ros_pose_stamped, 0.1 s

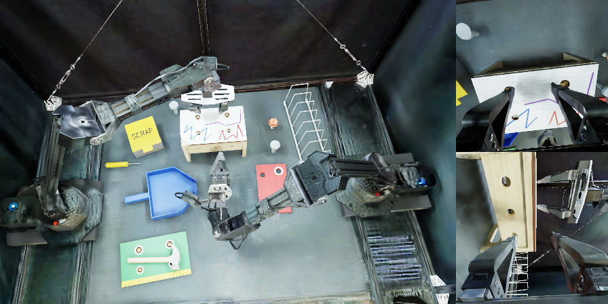R 91 -18 128, 100 -3 2, -2 1 100, 50. L 247 5 153, 17 -1 -99, -7 -100 0, 54. Camera -287 -20 983, 42 -2 -91, -9 -100 -2
right_pose: {position: {x: 0.0909, y: -0.0181, z: 0.1281}, orientation: {x: 0.500, y: 0.491, z: 0.496, w: 0.513}}
right_gripper: {position: 0.0498}
left_pose: {position: {x: 0.2468, y: 0.0050, z: 0.1526}, orientation: {x: 0.996, y: -0.033, z: 0.084, w: 0.003}}
left_gripper: {position: 0.0545}

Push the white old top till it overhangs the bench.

right_gripper: {position: 0.0504}
left_pose: {position: {x: 0.2601, y: 0.0146, z: 0.1726}, orientation: {x: 0.996, y: -0.019, z: 0.084, w: 0.006}}
left_gripper: {position: 0.0554}
